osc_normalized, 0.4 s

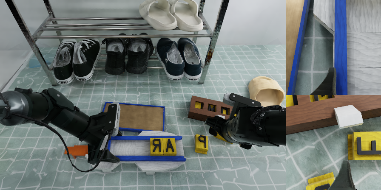R 286 -220 60, 44 -23 -87, -48 -88 -2, 59. L 247 112 59, 1 -56 -83, -100 1 -2, 74. Camera 2 35 527, 69 0 -72, -1 -100 0

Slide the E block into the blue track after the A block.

[-0.004, -0.003, 0.001, -0.001, 0.000, 0.004, -0.25, 0.000, 0.000, 0.000, 0.000, 0.000, 0.000, -0.06]
